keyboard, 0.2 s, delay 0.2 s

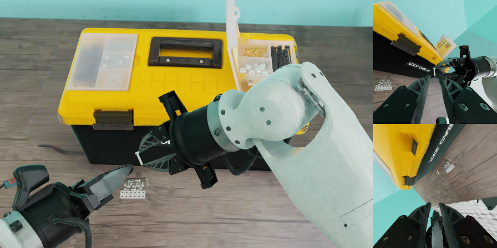R -64 582 414, -73 67 16, 43 62 -65, 21. L -96 586 385, 70 12 70, 52 -76 -39, 19. Camera 784, 0 77 64, 100 0 0

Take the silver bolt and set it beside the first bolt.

R> x11 L> d4 w4
